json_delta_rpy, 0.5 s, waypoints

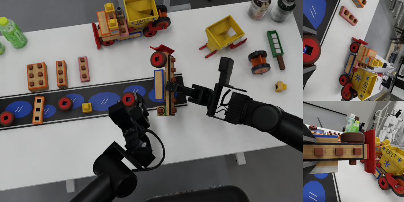R 484 -72 145, 54 75 -38, 11 -51 -85, 31. L 473 70 117, 88 6 -47, 21 -94 28, 51. Camera 140 51 1113, 30 -5 -95, -16 -99 0

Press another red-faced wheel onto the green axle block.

{"right": {"position": {"x": -0.5, "y": 0.6, "z": 0.3}, "rotation": {"roll": 0.0, "pitch": 0.0, "yaw": 0.1}, "grip": 0.00}, "left": {"position": {"x": -29.6, "y": -30.3, "z": 38.0}, "rotation": {"roll": -6.8, "pitch": -1.7, "yaw": -2.0}, "grip": 0.09}}
